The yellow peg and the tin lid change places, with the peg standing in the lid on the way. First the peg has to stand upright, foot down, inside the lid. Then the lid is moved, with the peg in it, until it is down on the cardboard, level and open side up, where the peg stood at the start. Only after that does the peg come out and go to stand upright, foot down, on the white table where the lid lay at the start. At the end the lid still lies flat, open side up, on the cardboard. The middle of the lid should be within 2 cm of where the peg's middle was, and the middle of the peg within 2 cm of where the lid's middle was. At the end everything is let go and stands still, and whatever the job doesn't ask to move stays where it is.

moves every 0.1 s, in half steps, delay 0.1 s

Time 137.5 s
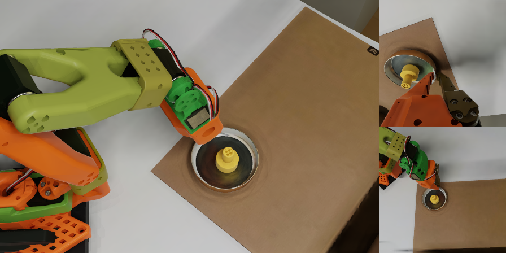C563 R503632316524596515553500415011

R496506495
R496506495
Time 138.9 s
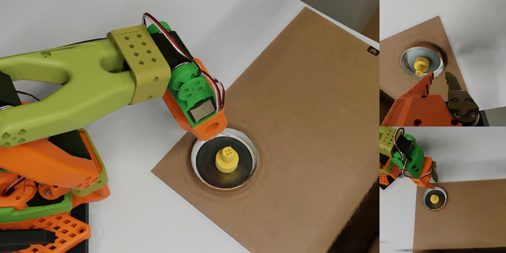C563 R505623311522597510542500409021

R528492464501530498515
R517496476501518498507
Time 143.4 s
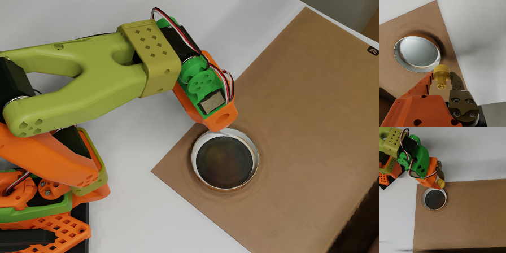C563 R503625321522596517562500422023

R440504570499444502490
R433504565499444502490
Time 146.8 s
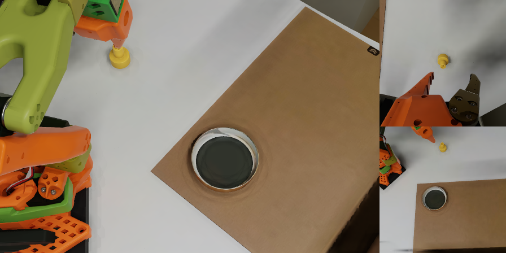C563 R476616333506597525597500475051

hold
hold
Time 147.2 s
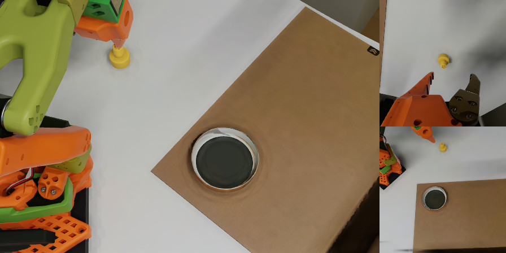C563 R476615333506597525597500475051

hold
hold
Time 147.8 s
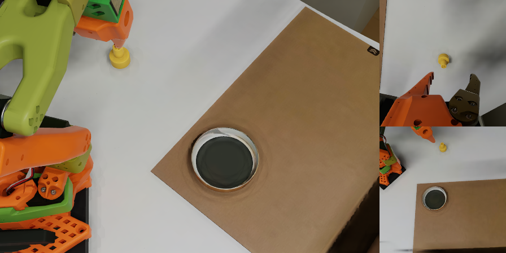C563 R476615333506597525597500475051

hold
hold
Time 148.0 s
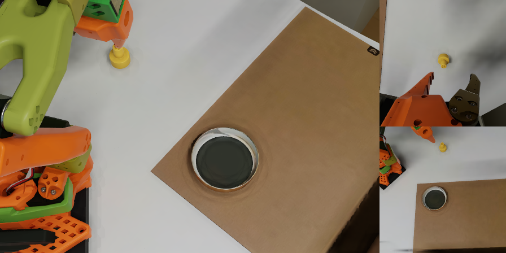C563 R476615333506597525597500475051

hold
hold
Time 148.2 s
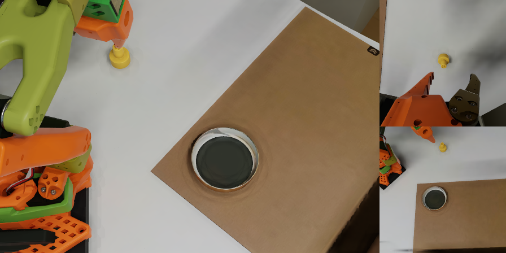C563 R476615333506597525597500475051

done
